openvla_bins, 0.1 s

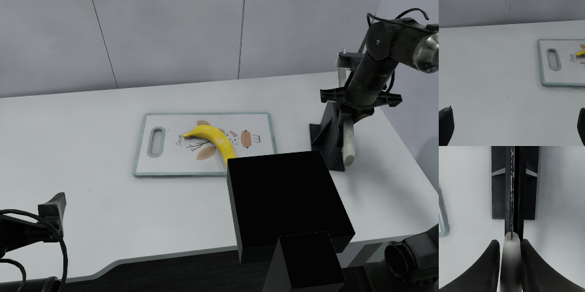R 276 -57 698, 0 53 85, 100 6 -5, 15. L -283 81 465, -6 -32 94, 100 -2 6, 100. Camera 659, 0 -66 -76

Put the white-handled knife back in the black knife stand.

128 126 130 127 127 128 0 128 128 128 128 128 128 255
